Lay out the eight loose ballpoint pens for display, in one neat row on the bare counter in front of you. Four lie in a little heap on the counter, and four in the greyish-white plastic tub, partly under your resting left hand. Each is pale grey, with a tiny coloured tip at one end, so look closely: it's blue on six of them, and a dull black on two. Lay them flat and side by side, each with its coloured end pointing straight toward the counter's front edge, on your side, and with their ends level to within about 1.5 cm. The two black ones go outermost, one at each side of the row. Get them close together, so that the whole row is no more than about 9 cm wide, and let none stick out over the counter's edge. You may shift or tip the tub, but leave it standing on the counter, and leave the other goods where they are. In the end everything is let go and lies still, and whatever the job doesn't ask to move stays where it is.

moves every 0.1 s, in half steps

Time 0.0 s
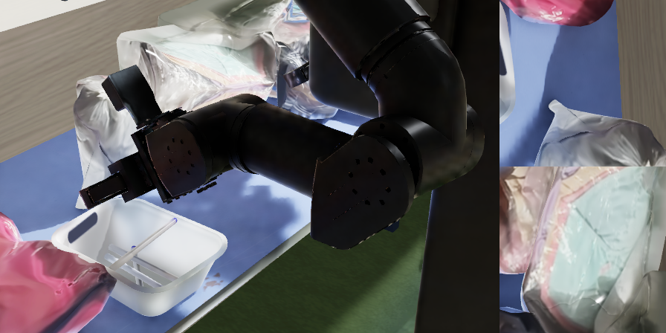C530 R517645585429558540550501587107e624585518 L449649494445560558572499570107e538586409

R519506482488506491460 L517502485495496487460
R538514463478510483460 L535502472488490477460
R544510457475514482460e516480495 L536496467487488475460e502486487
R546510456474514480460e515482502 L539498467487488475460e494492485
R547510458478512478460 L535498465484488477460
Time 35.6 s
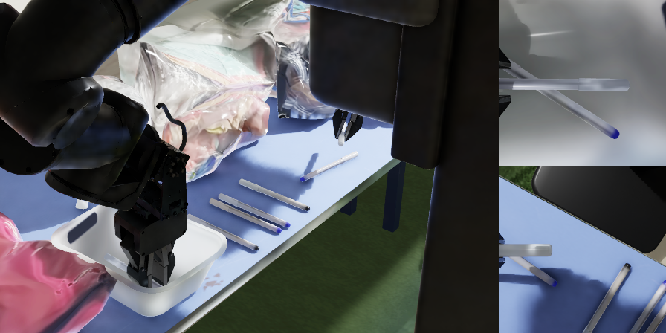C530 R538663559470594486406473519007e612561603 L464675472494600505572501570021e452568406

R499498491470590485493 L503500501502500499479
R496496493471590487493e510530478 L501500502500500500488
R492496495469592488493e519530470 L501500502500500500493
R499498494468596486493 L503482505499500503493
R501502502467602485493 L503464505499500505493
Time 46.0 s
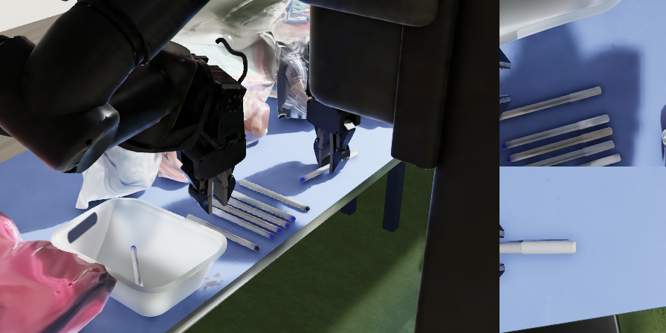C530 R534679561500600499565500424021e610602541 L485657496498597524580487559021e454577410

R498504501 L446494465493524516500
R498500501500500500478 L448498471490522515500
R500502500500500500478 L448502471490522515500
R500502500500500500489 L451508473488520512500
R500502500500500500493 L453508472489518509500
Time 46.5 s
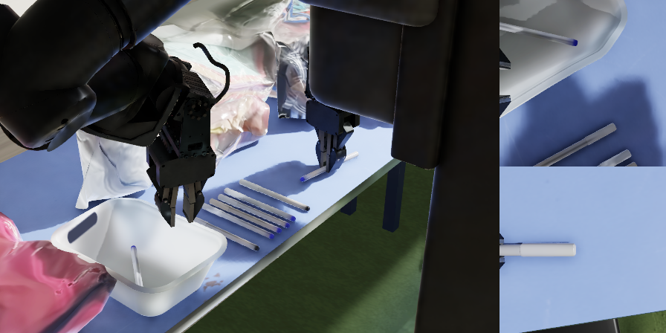C530 R534679561500600500565500424008e610602543 L472657487491598516592502539021e450570410

R499488498500500504493e508496514 L458508476491514505500
R498474497501500506493e515490514 L460510475491512505500e497494499
R496466498501498506493 L465510477490512503500e500498500
R496470493500500504493 L473510479491510501500
R498482497 L482506490496506500500
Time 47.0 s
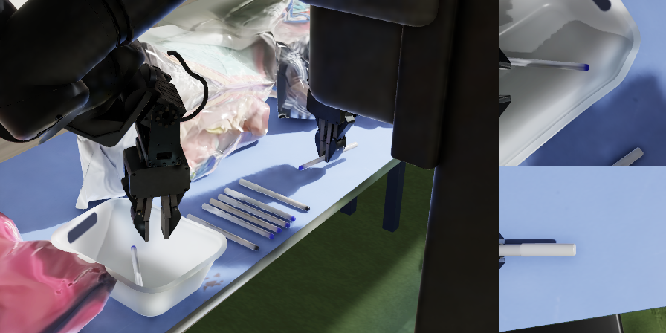C530 R533674561496600501565503424008e612601545 L465659481491599509596506528021e448569410

R497486495499500503493 L483506491498504501500
R497484495500500504493 L484508489497504499500
R497484495 L483506487496504500500
R499488494 L485504490497504499500
R497490495499500503493 L486504492
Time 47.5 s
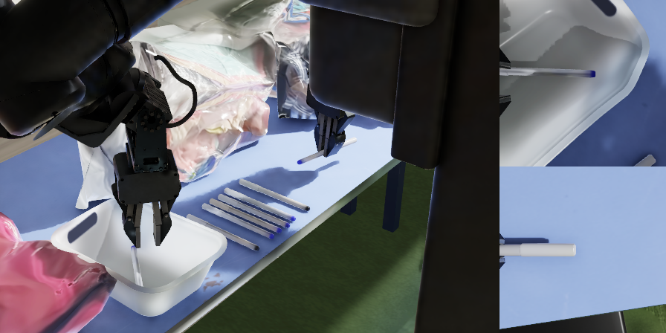C530 R533671560494600501565505424008e613600544 L463660478493599507597505524021e448568410

R497488495e504496511 L486506492497502502500
R498492497e504498514 L490504494
R496492498501498502493 L492504495499502498500
R496490498 L492506491498504497500
R497492499 L489504493
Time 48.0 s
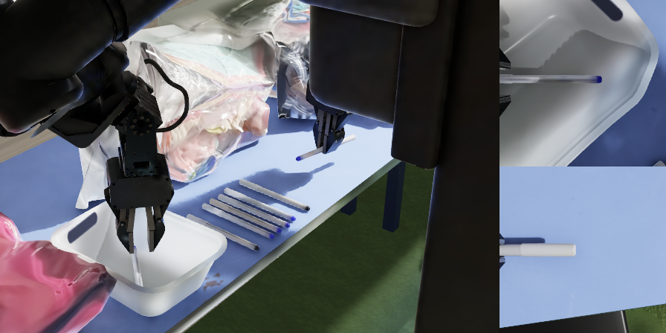C530 R532669559493600501565506424008e614600546 L461661476495600506598504521021e447567410

R499496498 L493502500
hold
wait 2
R500498500503464501493 L492526514
R500498500505428501493 L488552526500500496500
R502498508507432500493 L492554526499500494500
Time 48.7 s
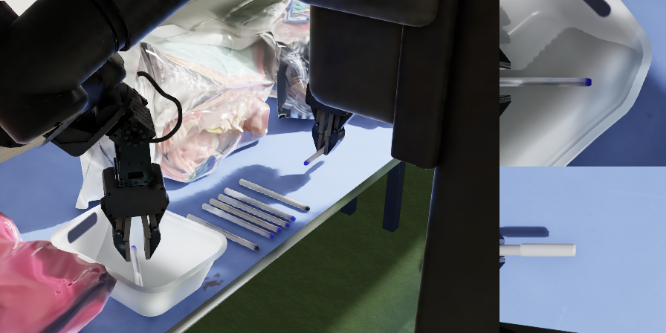C530 R532669558492600500582507444008e617597554 L459667479496600506598503521021e447571413

R502498508509420499493 L494550513500498496500
R499498505511398498493 L499552505500500496500
R501498513513390499493 L502542499
R499498514512392500493 L504530500
R485500490504428500493 L503516498
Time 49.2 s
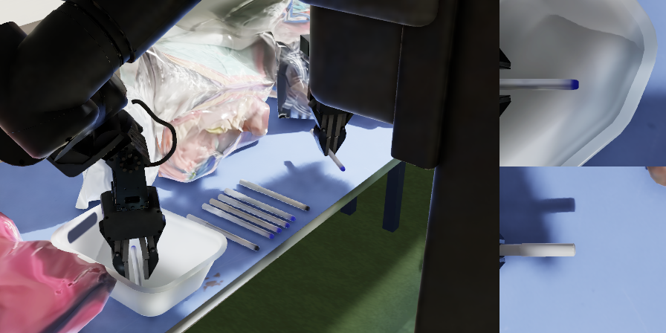C530 R532668557492600499595508530008e615587582 L457677481498600505598501521021e448577417

R465500465498462501493 L503508498
R467500461495482503493 L502504499
R459504466497482502493 L502502499499500498479
R450510463497474499493 L502502499499500498479
R447506466498480501493 L503502501500498500488
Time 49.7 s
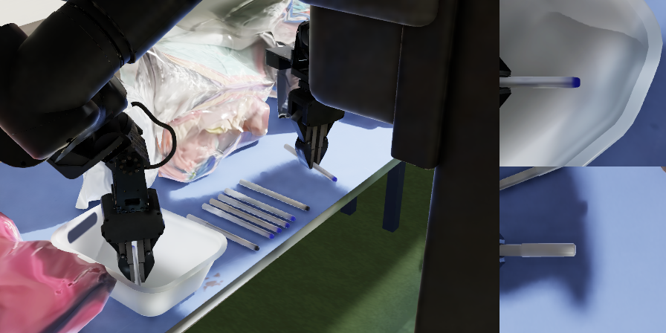C530 R523670547493600495583509554008e603595581 L457678481498600505598501521008e448578417

R445508470501480502493 L502502499500500500493
R442512465503474501493 L502502499501500497493
R449508472503478501493 L502502499499500498493
R453508468501478502493 L502484499506500499493
R451514457500474500493 L503466501512500497493
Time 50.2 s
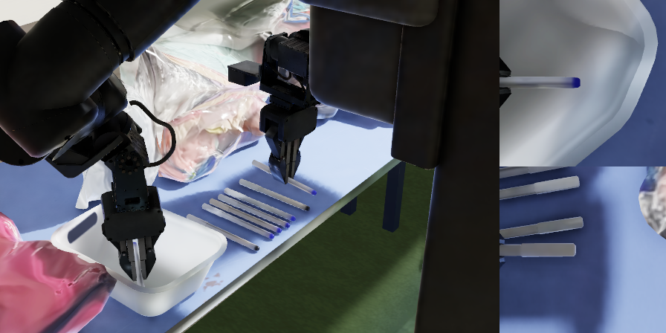C530 R511673538495600495570507571008e589602578 L458676482500600508598498521008e448576416

R461510465500480500493 L499472498509500499493
R471516478500488500493 L501470502509500499493
R480530482502488499493e460506503 L506460506512500497493
R487530487500492500493e468502505 L503456505512500497493
R492522498 L506460506512500497493
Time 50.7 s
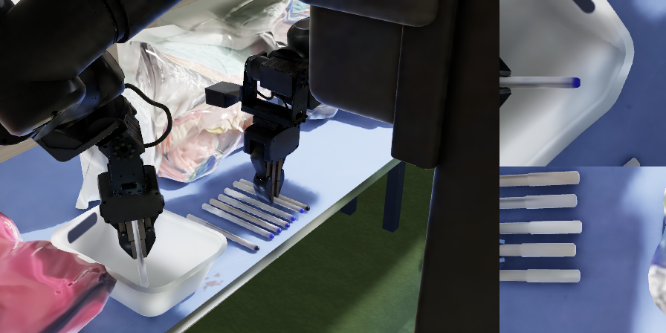C530 R506678533495600494562508578008e580605577 L459668483502598518598494521008e448568410

R497512502502500499514 L507464508512500497493
R499504498500500500508 L508466505511500498493
R499500498500500500505 L505470504508500498493
L506474506508500498493
R500484500e499492517 L506478506508500498493
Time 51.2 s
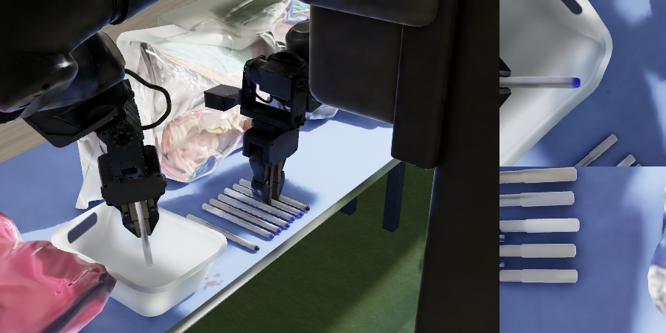C530 R506679533496600495562507578016e579605577 L461659485505596528597489520008e448559405

R502470499499500503500e502488522 L507480503506502499493
R504464502500498507500 L502484503
R510468501497500507500 L502486503504500500493
R515472498495500508500 L501492502
R515476498496500509500
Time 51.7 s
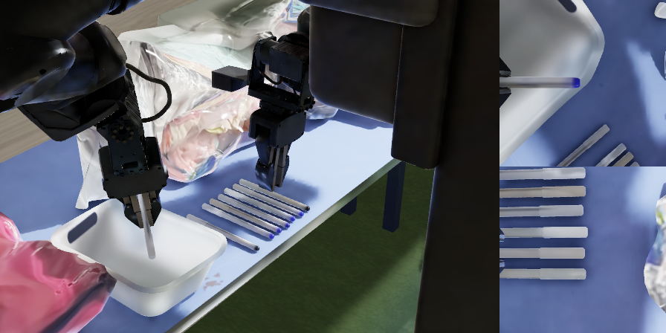C530 R507671533491599493562512578016e582602581 L462656485505595531597488519008e448556404

R511486498
R510488497498500504500
R508488498497500507500e513486518
R510490501e511486519
R508490502500500504500
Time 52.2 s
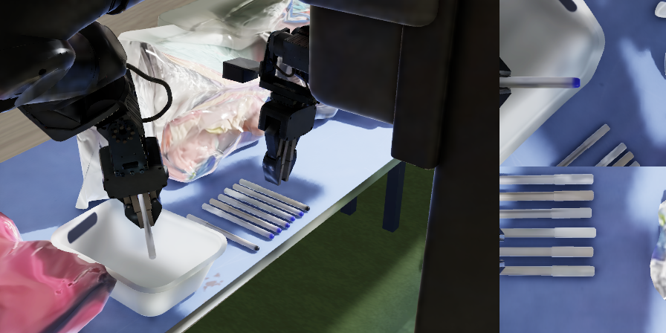C530 R509668532486599491561516578016e586600584 L462656485506595531597488519008e448556404

R506490499497500507500
R510492497496500505500
R510494501500500504500
R509492499499500505500
R508496498
